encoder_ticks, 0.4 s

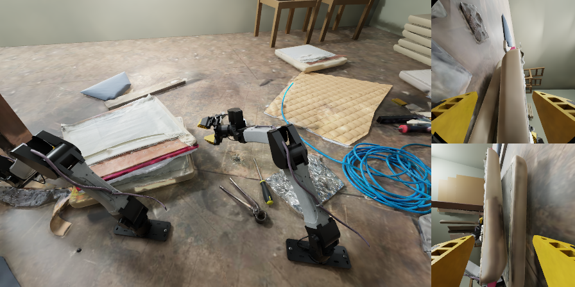R joints 36 141 107 12 -45 63, 450 162 123, 12 96 -26, 16 -28 -95, 89. L joints 83 126 84 -5 73 -32, 213 768 122, 97 10 -23, 24 -19 95, 88. Camera -306 -6 756, 73 10 -68, 14 -99 0
2457,3657,3269,2187,1540,2762,89,2994,3477,2999,1991,2874,1681,88

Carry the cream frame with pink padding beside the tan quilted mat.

2460,3667,3295,2193,1522,2765,88,2998,3461,2991,2008,2893,1664,87
